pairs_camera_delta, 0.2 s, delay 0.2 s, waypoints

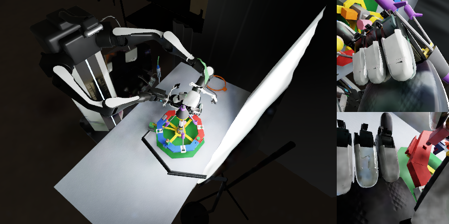R 135 -79 1081, 68 28 -67, -61 -28 -74, 90, tips 35 125 70, 36 9 77, 23 74 8, 39 72 -5, 53 72 -17. L 147 2 1049, -14 45 88, -62 66 -43, 14, tips 31 -93 69, 31 -52 72, 20 -74 9, 32 -73 -5, 47 -73 -20. Camera 1024, 0 -54 -84

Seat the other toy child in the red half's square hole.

R: position x=+0 y=+0 z=+1 rotation rx=+0.1 ry=-0.2 rz=-0.1 grip=+5 thumb thumb_x=+0 thumb_y=-1 thumb_z=+0 index index_x=+0 index_y=+0 index_z=+0 | L: position x=-1 y=+3 z=+4 rotation rx=-0.4 ry=-0.1 rz=+0.7 grip=-14 thumb thumb_x=+0 thumb_y=+0 thumb_z=+0 ring ring_x=+0 ring_y=+0 ring_z=+0
